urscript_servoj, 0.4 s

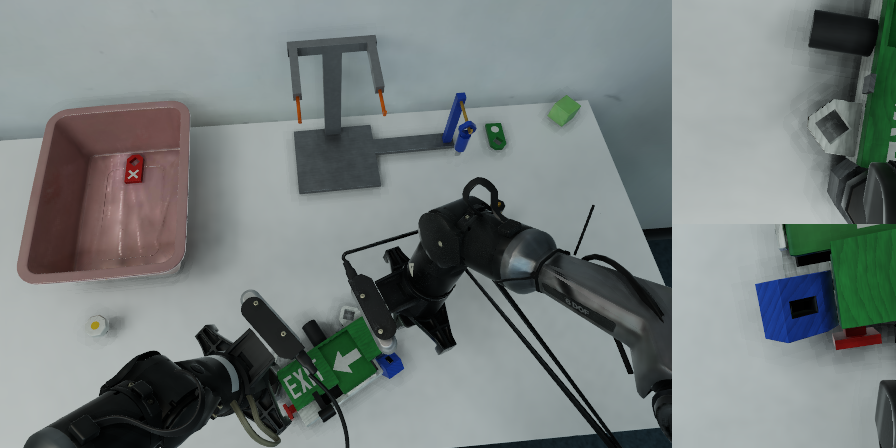R joints 29 106 -64 13 55 -88, 262 -113 59, -12 15 -98, 95 32 -6, 0. L joints -45 87 -40 -5 24 12, 211 72 81, 24 -31 -92, -82 -57 -2, 0. Camera 95 1 703, 45 -5 -89, -12 -99 0
servoj([0.5057, 1.8483, -1.1136, 0.2332, 0.9522, -1.5275]) # right
rq_move(255) # right
servoj([-0.7783, 1.5099, -0.7000, -0.0899, 0.4185, 0.2165]) # left
rq_move(255) # left

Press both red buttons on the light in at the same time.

servoj([0.4747, 1.8144, -1.0650, 0.2546, 0.9109, -1.6683]) # right
servoj([-0.8556, 1.4879, -0.6324, -0.0928, 0.4409, 0.2366]) # left
